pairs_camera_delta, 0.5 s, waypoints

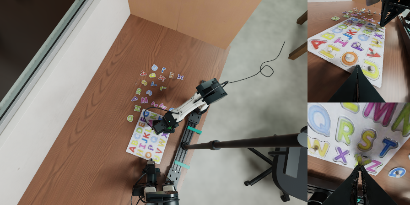R 86 157 1077, -4 30 95, -6 -95 29, 8. L -12 361 1037, 1 -71 71, 99 -9 -10, 0. Camera 1115, 0 -29 -96

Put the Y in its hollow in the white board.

R: position x=+0 y=+8 z=+2 rotation rx=+1.0 ry=+2.0 rz=-0.6 grip=-8 | L: position x=+3 y=+16 z=+14 rotation rx=-7.0 ry=+1.2 rz=+0.0
